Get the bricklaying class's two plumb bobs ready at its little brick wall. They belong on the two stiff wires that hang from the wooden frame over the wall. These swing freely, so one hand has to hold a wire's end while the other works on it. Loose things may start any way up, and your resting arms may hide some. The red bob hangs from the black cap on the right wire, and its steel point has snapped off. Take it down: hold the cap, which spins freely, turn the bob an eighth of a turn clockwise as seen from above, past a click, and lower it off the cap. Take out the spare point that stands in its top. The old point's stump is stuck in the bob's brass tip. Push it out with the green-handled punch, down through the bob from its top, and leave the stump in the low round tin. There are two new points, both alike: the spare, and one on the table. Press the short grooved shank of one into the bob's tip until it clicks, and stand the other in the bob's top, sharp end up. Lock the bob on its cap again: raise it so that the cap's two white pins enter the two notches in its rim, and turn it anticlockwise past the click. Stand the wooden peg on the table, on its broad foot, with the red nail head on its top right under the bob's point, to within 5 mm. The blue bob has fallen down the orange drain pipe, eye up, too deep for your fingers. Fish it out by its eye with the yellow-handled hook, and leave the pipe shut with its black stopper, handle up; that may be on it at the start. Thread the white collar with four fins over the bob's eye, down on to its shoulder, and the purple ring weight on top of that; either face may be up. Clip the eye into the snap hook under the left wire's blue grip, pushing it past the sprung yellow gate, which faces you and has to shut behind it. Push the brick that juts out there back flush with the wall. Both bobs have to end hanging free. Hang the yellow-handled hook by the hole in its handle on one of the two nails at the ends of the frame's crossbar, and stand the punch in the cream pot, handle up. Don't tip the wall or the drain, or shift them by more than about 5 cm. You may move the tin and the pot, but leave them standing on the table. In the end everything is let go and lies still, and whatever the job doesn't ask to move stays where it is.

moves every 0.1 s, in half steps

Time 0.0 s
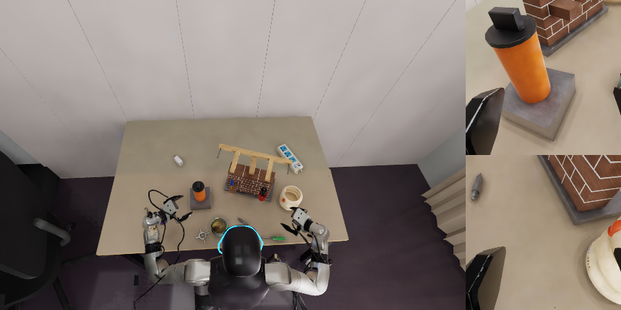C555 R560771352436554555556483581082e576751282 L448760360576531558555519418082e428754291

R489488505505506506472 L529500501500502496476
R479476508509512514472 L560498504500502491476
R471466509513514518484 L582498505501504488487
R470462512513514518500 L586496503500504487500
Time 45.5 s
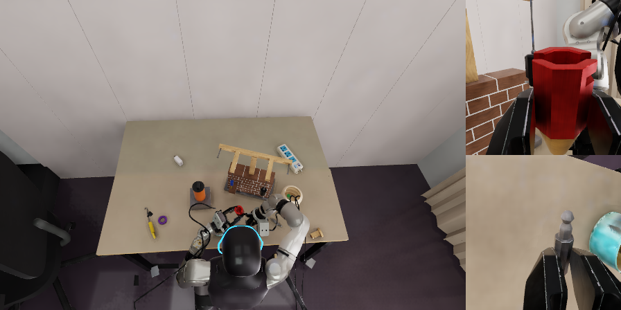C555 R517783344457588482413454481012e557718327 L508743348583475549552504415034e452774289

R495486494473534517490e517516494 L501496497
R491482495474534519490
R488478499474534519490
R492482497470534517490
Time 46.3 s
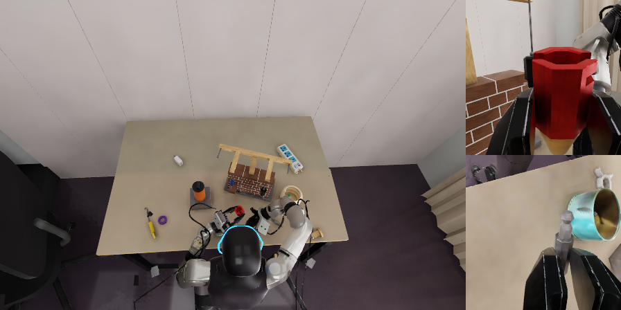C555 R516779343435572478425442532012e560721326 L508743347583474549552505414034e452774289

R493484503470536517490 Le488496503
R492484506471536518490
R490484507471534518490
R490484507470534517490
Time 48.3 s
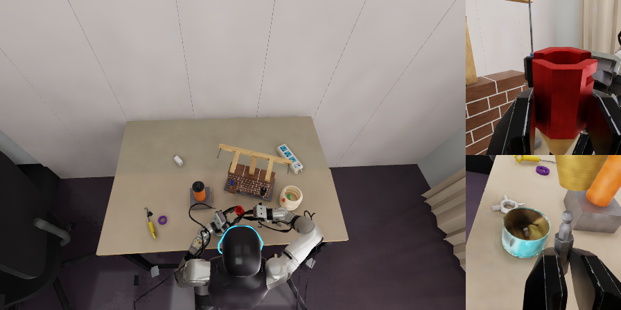C555 R510767350407536506499481598012e568721319 L508743347583474549552505414034e450774289

R496484500495504503490 Le491496504
R496490500 Le491496504
R498496501
hold
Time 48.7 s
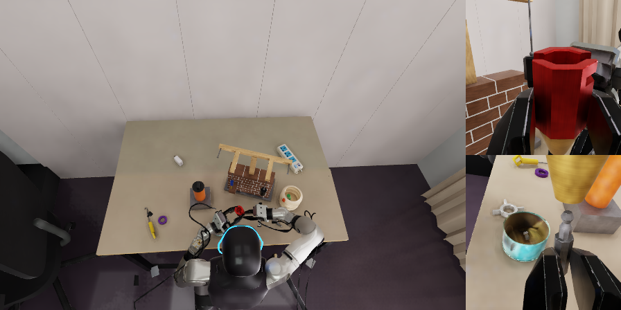C555 R510766350407536506500483599012e569720318 L508743347584474549551505414034e449773289

R498496501
R498496501
hold
hold
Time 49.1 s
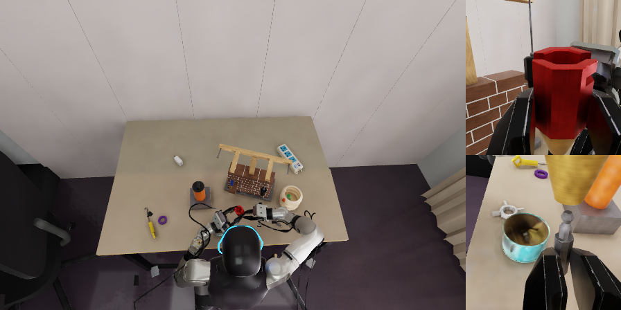C555 R509765350407536506500483599012e569720318 L508743347583474549552505414034e449773289

hold
hold
R497494499501500502490
R494492496500500504490
R494486496
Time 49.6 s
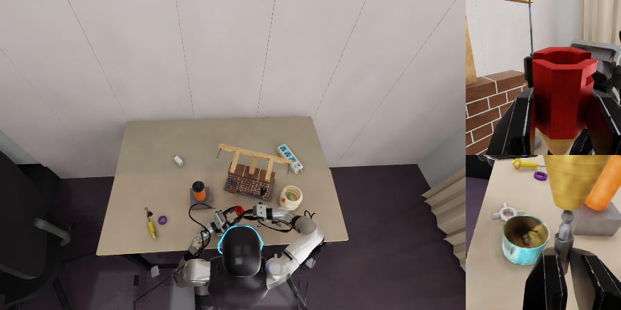C555 R509764350406535506501483599012e569720318 L508743347583474549552505414034e449773289

R494480496
R496476495
R495478494
R496478495
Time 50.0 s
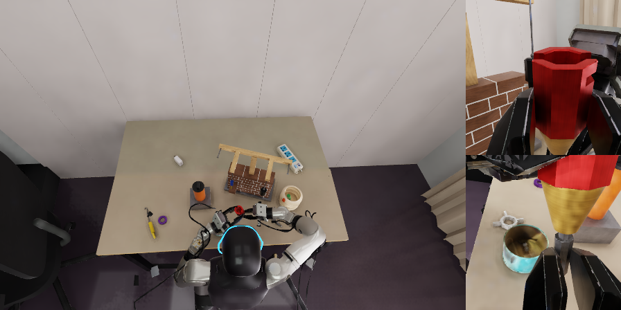C555 R508761349406534506500483599012e569717317 L508743347583474549552505415034e449773289

R496480495
R496484497 L501504502
R495488498 L501508502
R495490498503498505490 L501508502
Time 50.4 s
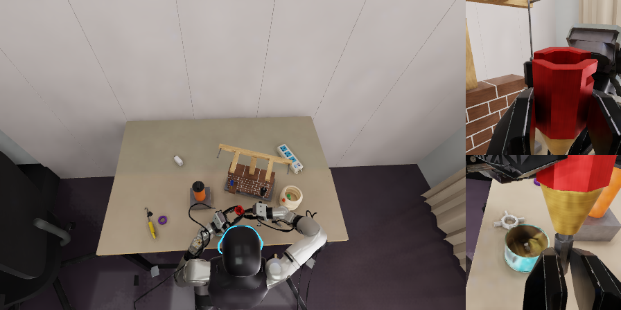C555 R508760349407536507501485599012e570716316 L508742347583472548551505414034e449773290

R495490498503498505490 L501508502
R495488498503498505490 L501508502
R494488501503496505490 L501506502
R496488500503496505490 L501506502
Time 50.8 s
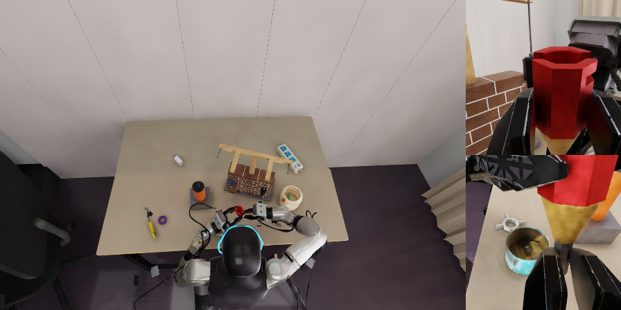C555 R508759349406534506501485599012e570716316 L508743347584474548551504414034e449773290

R496494502
R496494500
R498496501
R498496501
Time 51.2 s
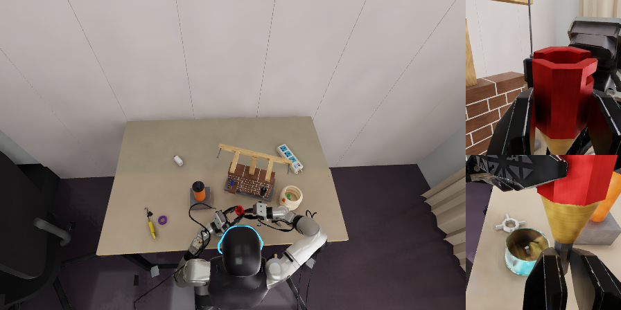C555 R508759349406534506500484599012e570716316 L508743347583473549551505414034e449773290

hold
hold
R498498501500500500519
R498498501500500500519
R502506499498502496514 L499496498
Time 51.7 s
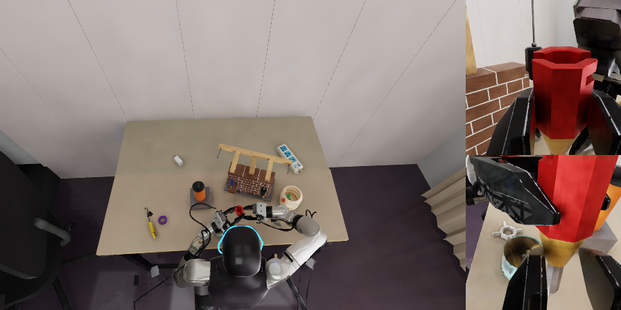C555 R507756349405531506500482598028e569716316 L508745348583477550552503415034e449773289

R505516497495502494500 L499480494506502495490
R507516497495502494500 L497480495507502497490
R506512499 L498486496
R504508498 L497492499
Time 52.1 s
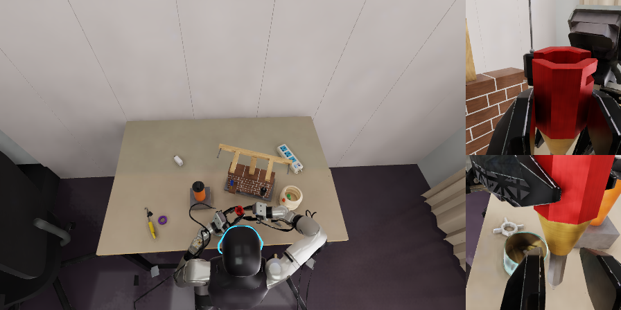C555 R507757349406533506501484599029e570716316 L508744347584475549551504414034e449773289

R532498498498500496500 L500494500
R561490497497502495500
R555488500
R539506503495508489507 L499528516493490503490
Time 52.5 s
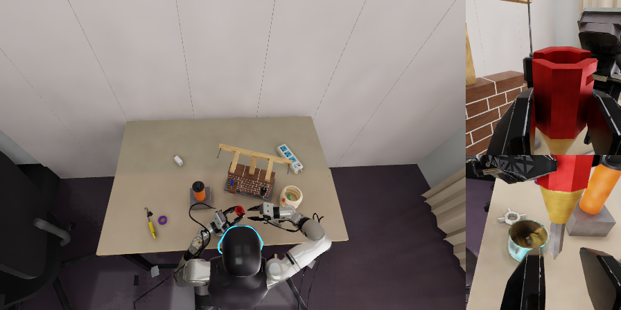C555 R516757348407536506501485599031e572714312 L508743347583474549551505414034e449773290

R533526504490512480507 L500556531486480509490
R533532504489512477500 L500566538485478510490
R530536499486512476500 L502568537486478511490
R530536499487514473500e511498481 L503570539486476511490
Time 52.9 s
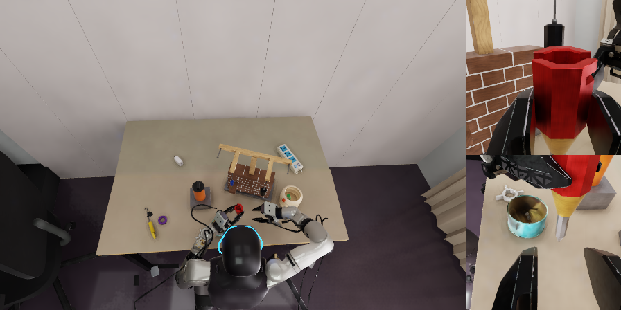C555 R521761349413549510507490599036e573713309 L508753354577483561562501422034e452774288

R526532499488514475500e509500482 L503566534487478511490
R524532499487514473500 L504540518492488506490
R526536499485514469500 L503516505
R532540498484518463500 L504504498
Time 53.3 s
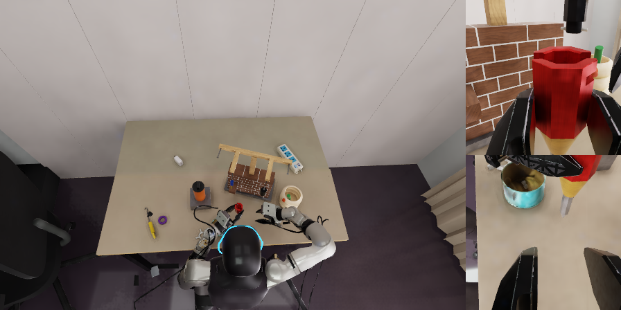C555 R526767349424564513514496599036e574711307 L508760357573489567568500426034e454775288

R538544495482520462500 L504504498
R537544493481520460500 L504502498
R537544493481520460500 L504502498
R533542495481520460500
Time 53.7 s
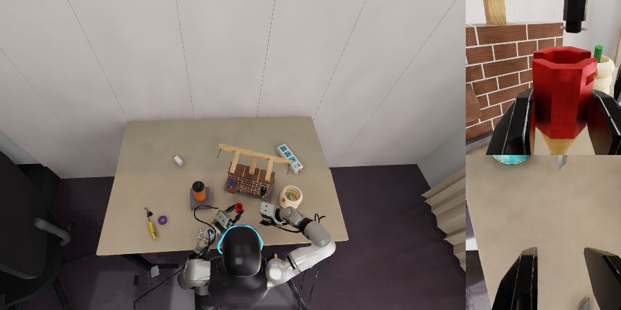C555 R532773349443581514525500597036e573709308 L508760357573489567568500426034e454775288

R533538495480520463500e489500519
R534536497480520463500e485502525
R531528505483520464500
R531526509484518463500
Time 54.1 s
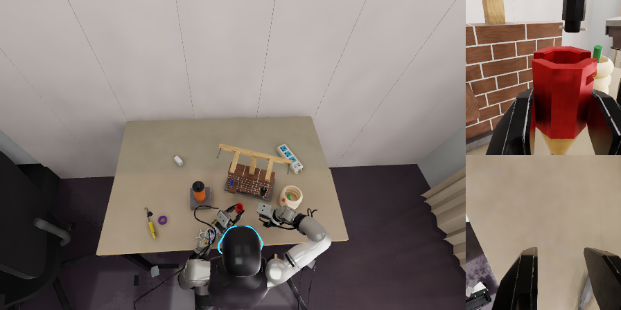C555 R537780348465593508536505593036e569708313 L508760357573489567568499426034e454775287

R537526511484520463500
R537524513484520463500
R537522518484522461500
R538520519484522463500
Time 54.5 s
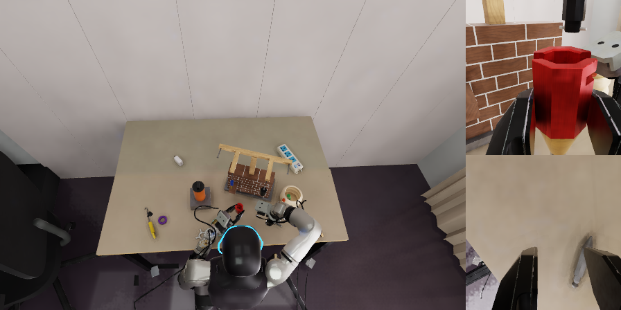C555 R542783350485599502544505590036e563708320 L508760357573489567568499426034e454775287

R540516518486520467500
R536512516490516474500
R529508515492514479500
R524506513494512483500
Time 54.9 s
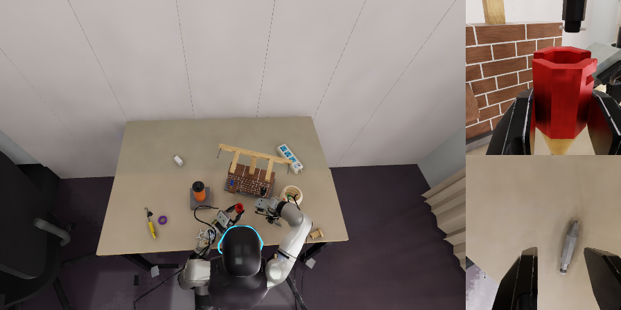C555 R547786353503600496552502585036e555710326 L508760357573489567568499426034e454775287

R523506511495510485500
R523506511496508487500
R521506512496508487500
R522504514496508487500
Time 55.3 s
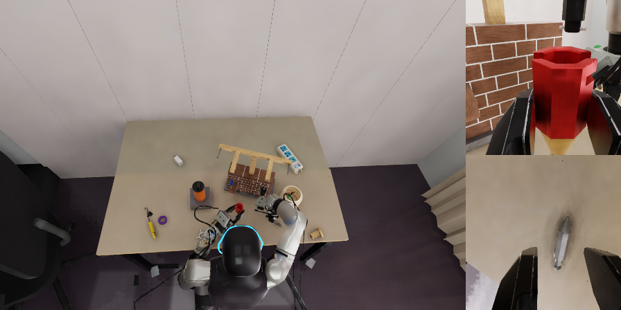C555 R549787354509599491556502583036e552712328 L508760357573489567568499426034e454775287

R520502510497506488500
R517500507500504491500
R513500505
R511500504
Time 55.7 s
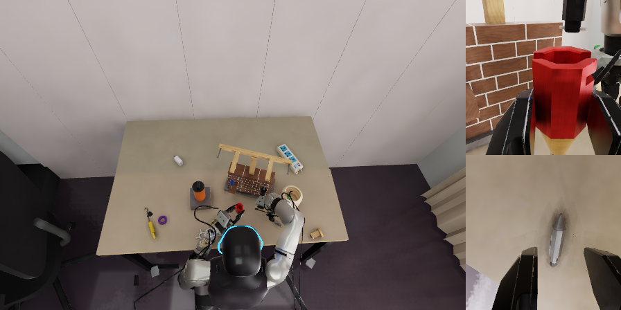C555 R550787355512599490557501582036e550713329 L508760357573489567568499426034e454775287

R510500502
R510500502
R508500503
R505500502
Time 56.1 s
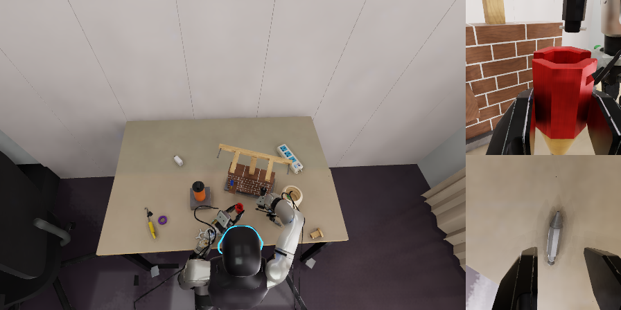C555 R551787355513599490558500582036e550713329 L508760357573489567568499426034e454775287

hold
hold
hold
R501514497
R501526497500502500500
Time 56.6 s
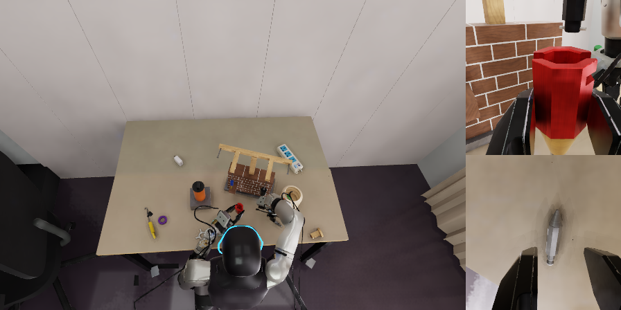C555 R552789355515598490558500582036e550714329 L508760357573489567568499426034e454775287

R499528498
R495516503
R493512503
R495514503502502504500
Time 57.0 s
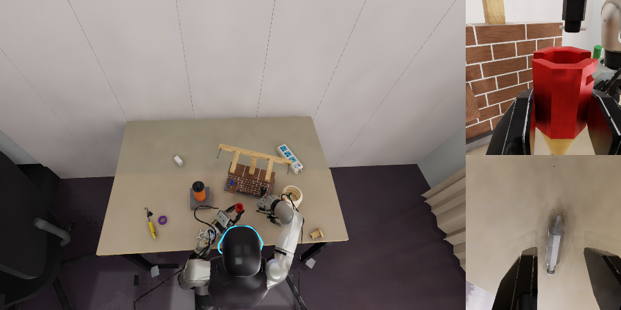C555 R552793354515598490558499581036e551717330 L508760357573489567568499426034e454775287

R496516500
R494516501
R494516501502502504500
R494514501
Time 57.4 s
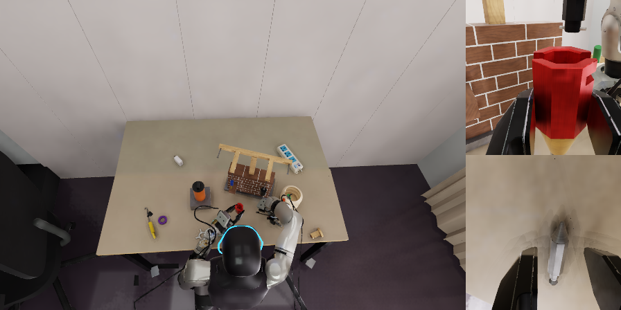C555 R553796354515598490559499581036e551719330 L508760357573489567568499426034e454775287

R494508501
R493502503
R493500503
R494500501
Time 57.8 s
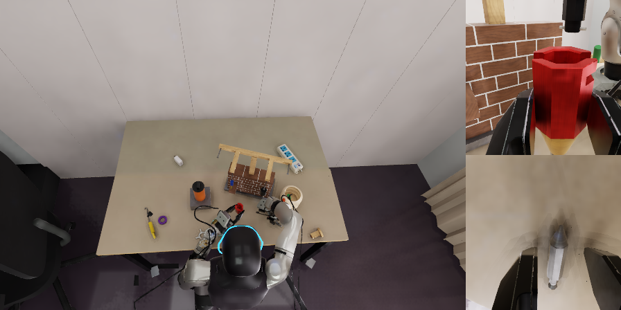C555 R552796354515599491559499581036e551719330 L508760357573489567568499426034e454775287

R494500501
R493500499
R496500500
hold
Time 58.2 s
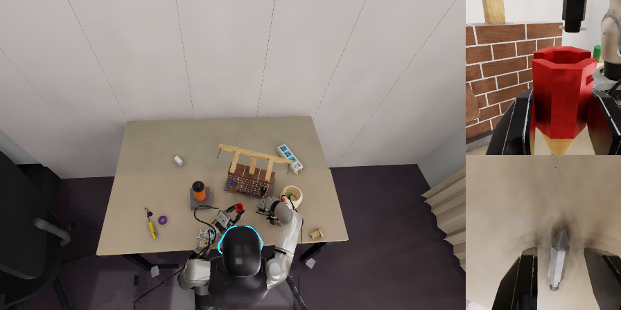C555 R552796354514599491559499580036e551719330 L508760357573489567568499426034e454775287

hold
hold
R500500500500502500464
R500500500500502500464
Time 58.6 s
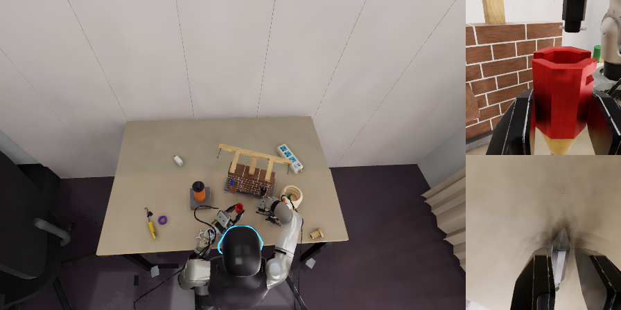C555 R552796354513599491559499580021e551719330 L508760357573489567568499426034e454775287

R500500500500502500479
R500500500500500500489
R500500500499500498489
R500500500499500498489
R496470497504500505490
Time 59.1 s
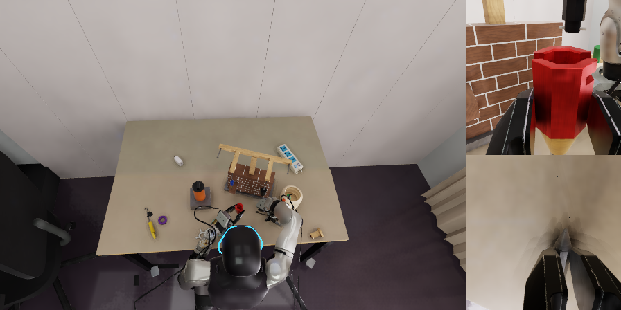C555 R552796354513599491560499580012e551719330 L508760357573489567568499426034e454775287

R492440493508500512490
R490446489507498510490
R480468481513496518490
R473478477522496527490
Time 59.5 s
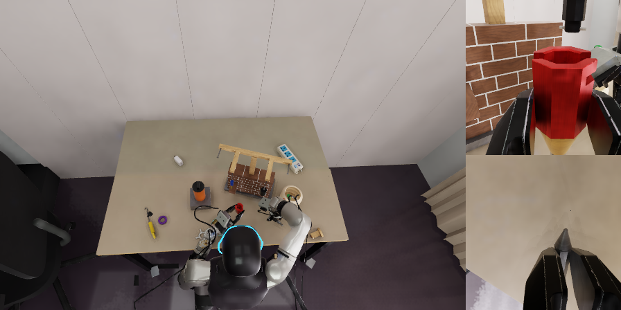C555 R551787352505600498561498579012e558711325 L508760357573489567568499426034e454775287

R465474479528496535490
R456472481528492535490
R455468484530492534490
R455464486533492535490
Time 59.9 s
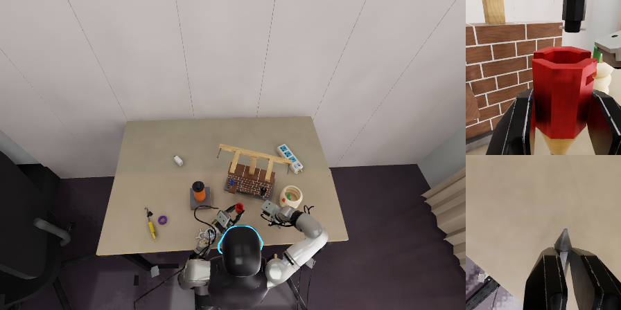C555 R547782349484598515563498578012e569709313 L508760357573489567568499426034e454775287

R455456490533492535490
R455450495534492533490
R453442498534492533490
R452436501534492533490
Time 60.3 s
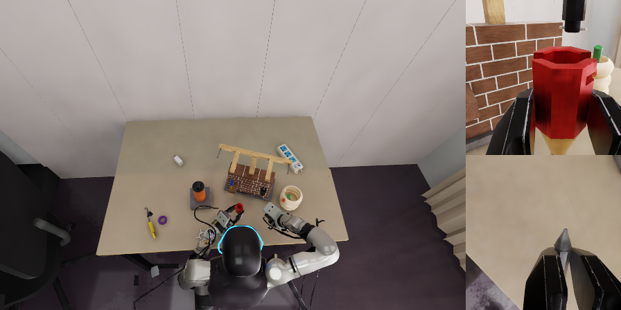C555 R542774347465587534563495577012e576709301 L508760357573489567568499426034e454775287

R448428507533492531490
R446424508531492532490
R457444507522492523490
R455444508521494521490
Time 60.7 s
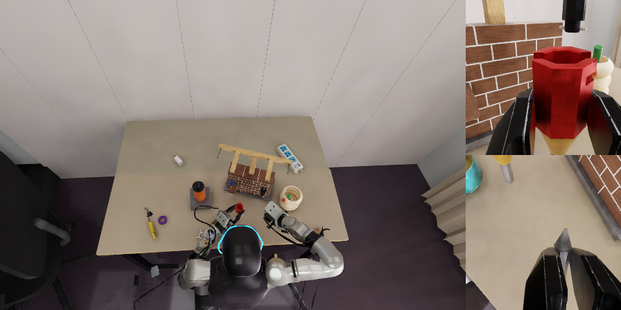C555 R535763349451574547563493577012e578711293 L508760357573489567568499426034e454775287

R451436513521494521490
R451434515522496523490
R449436514520496524490
R442434513521496525490
